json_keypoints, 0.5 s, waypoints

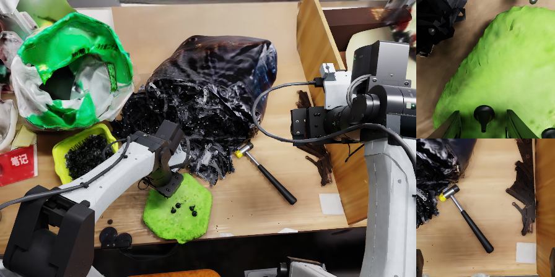R 278 -272 305, 46 -1 -89, -2 -100 0, 98. L 269 79 42, -1 0 -100, -61 -80 0, 36. Camera 15 -33 774, 48 -3 -88, -8 -100 -2
{"right": {"points": [222.1, -271.0, 411.3, 279.1, -213.2, 304.9, 276.5, -331.4, 305.1]}, "left": {"points": [270.6, 78.2, 162.4, 252.2, 56.4, 42.5, 286.2, 100.9, 42.3]}}

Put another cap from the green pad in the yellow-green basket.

{"right": {"points": [222.1, -270.9, 411.5, 279.2, -213.2, 305.2, 276.6, -331.4, 305.3]}, "left": {"points": [274.6, 76.5, 175.7, 264.3, 64.4, 55.7, 283.4, 89.5, 55.7]}}
